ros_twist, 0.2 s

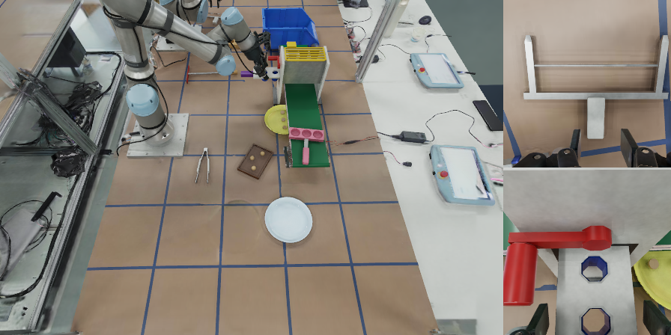R 505 -124 152, 49 -1 -87, -2 -100 0, 86. L 213 560 94, -2 -14 -99, 98 -18 1, 41. Camera 427 -1124 998, 0 50 -87, 100 -1 -1

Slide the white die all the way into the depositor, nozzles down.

right_twist: {linear: {x: -0.061, y: 0.007, z: 0.001}, angular: {x: -0.01, y: -0.29, z: 0.04}}
right_gripper: {position: 0.086}
left_twist: {linear: {x: 0.000, y: 0.000, z: 0.000}, angular: {x: 0.00, y: 0.00, z: 0.00}}
left_gripper: {position: 0.042}
